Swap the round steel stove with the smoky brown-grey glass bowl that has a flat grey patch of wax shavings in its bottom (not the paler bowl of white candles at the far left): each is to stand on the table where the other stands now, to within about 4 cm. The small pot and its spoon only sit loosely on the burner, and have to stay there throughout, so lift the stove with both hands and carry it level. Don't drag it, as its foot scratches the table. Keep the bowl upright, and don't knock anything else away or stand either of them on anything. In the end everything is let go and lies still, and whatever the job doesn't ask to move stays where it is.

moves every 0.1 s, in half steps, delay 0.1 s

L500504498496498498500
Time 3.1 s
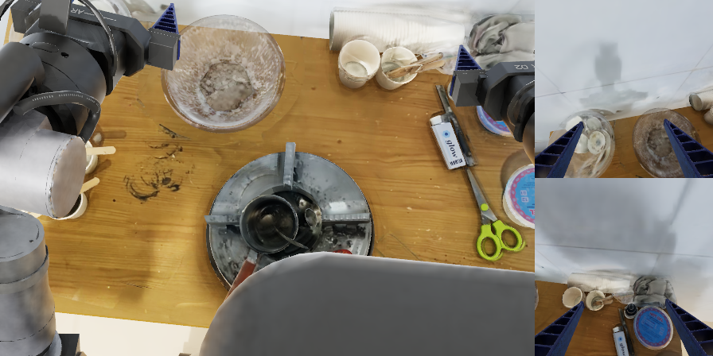C579 R568665321494561579600502506104e569658216 L462660334520555581597501475103e438658228

L500510496494498496500
L502520494488496491488e469492512
L501530490479492487488e459490518
L503538486475492489481
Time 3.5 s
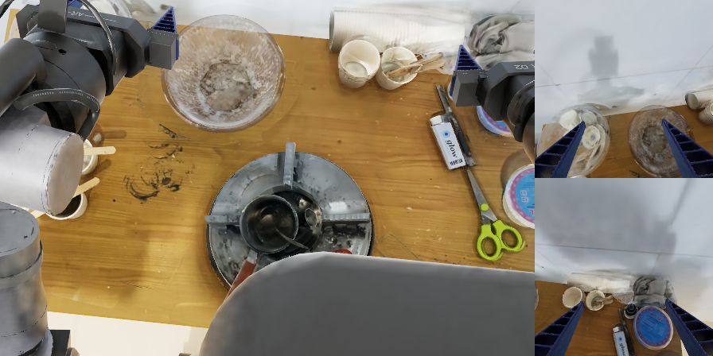C579 R568665321494561579600502506104e569658216 L462663333521560578597494478096e436658230

L507542486473490485487
L505544486471490481481e479490523
L503544486471490481487e465486522
L499546484471490485481
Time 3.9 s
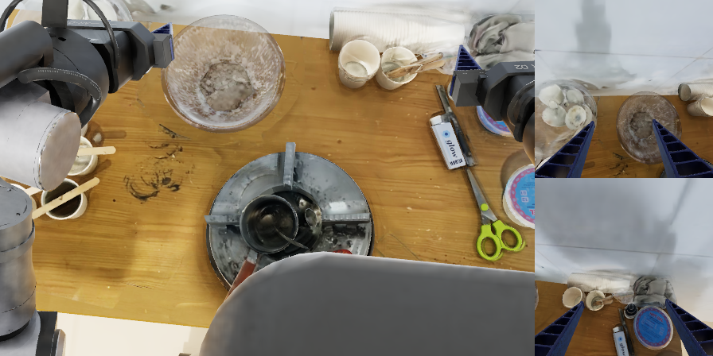C579 R568665321494561579600502506104e569658216 L463671329524571566597478488072e433656234

L505544484471490483487
L503542486471488481486e479488519
L503544484469488482492e467484518
L499546484471490485493
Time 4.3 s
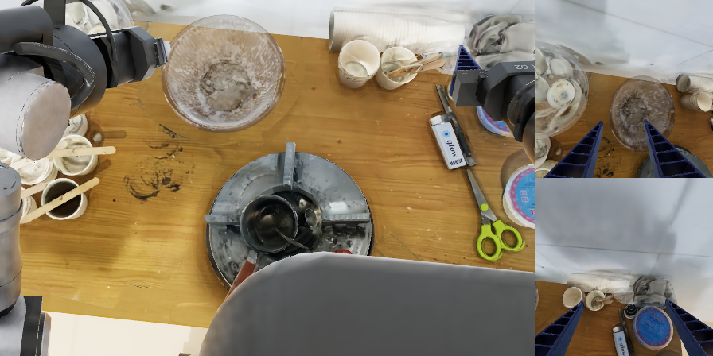C579 R568665321494561579600502506104e569658216 L464680326530580552593464502051e430654238

L503546484471490483500
L500526492481492489500
L500522492484494491500e474488509
L503524490481494489500e468486510
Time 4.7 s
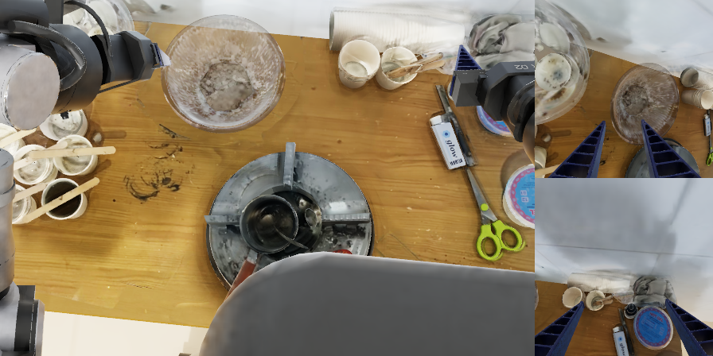C579 R568665321494561579600502506104e569658216 L465687323535585539589456514047e429653241

L497530490484494493500
L502516496492496494500
L502512496492496494500
L504512496490496495500e482490507
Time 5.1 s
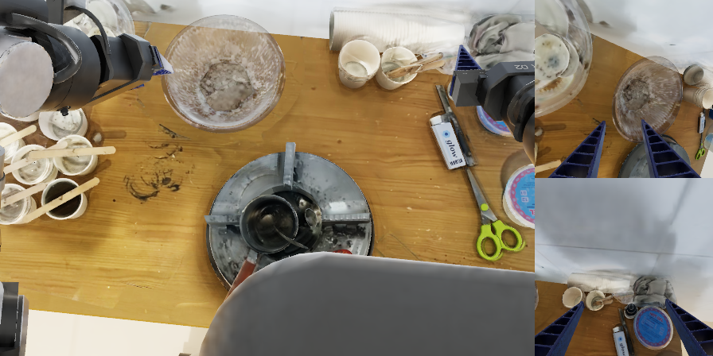C579 R568665321494561579600502506104e569658216 L465692322539586533586453521047e425651242

L502514494490496495500e478488507
L498514494492498496500
L500512494492498496500
L500510496492498496500
